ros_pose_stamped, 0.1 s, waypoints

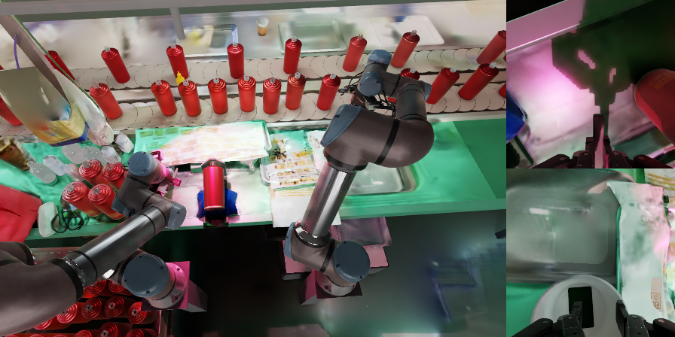R 597 -485 131, -16 9 -98, -5 99 10, 40. L 379 306 91, 31 0 -95, 34 93 11, 11. Camera -171 -8 1072, 52 -2 -86, -6 -100 -1
right_pose: {position: {x: 0.5974, y: -0.4851, z: 0.1315}, orientation: {x: 0.027, y: -0.995, z: -0.047, w: 0.080}}
right_gripper: {position: 0.0396}
left_pose: {position: {x: 0.3789, y: 0.3056, z: 0.0908}, orientation: {x: 0.180, y: 0.971, z: 0.029, w: 0.154}}
left_gripper: {position: 0.0111}

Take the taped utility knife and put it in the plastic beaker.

right_pose: {position: {x: 0.5973, y: -0.4850, z: 0.1308}, orientation: {x: 0.026, y: -0.995, z: -0.047, w: 0.080}}
right_gripper: {position: 0.0399}
left_pose: {position: {x: 0.3761, y: 0.3068, z: 0.0967}, orientation: {x: 0.180, y: 0.968, z: 0.016, w: 0.171}}
left_gripper: {position: 0.0002}
